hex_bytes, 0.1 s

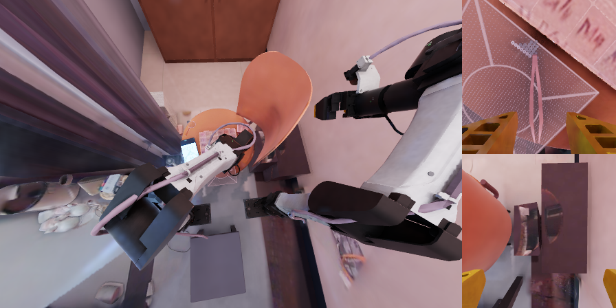R 335 319 253, -6 89 45, 99 1 12, 94. L 12 588 151, -6 99 13, 69 -5 72, 38. Camera 631, 5 95 31, 100 -6 0

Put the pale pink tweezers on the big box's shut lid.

8008008008008008000008028017FA80080080095E
